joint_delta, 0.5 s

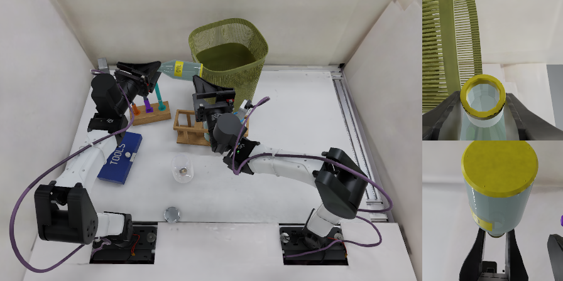R joints 57 95 63 44 47 85, 353 59 339, 98 17 13, 11 9 -99, 89. L joints -5 75 56 20 15 -84, 427 188 346, 94 -35 1, -4 -9 99, 26. Camera -167 14 940, 50 1 -87, 0 -100 -1

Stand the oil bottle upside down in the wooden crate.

R499498501500494499501 L498503510511498502481
